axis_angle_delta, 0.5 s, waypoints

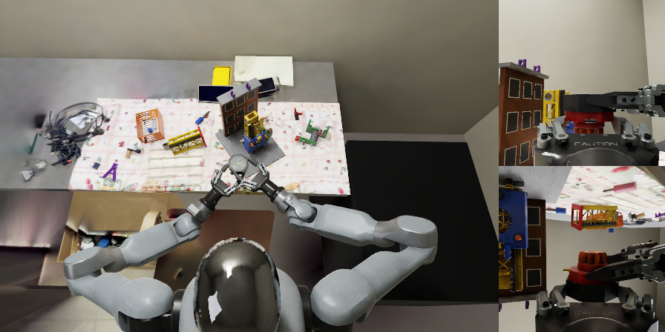R 497 11 177, 67 75 2, -75 67 1, 72. L 499 14 152, 73 -65 22, -67 -75 -1, 65. Camera -1 -19 1221, 43 -1 -90, -2 -100 0

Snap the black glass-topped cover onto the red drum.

right position: 0.0 0.0 -0.2; rotation: -0.65 0.76 -0.07 1.0; gripper: 8.4
left position: -0.1 -0.1 0.3; rotation: -0.67 -0.59 -0.45 0.4; gripper: 2.3
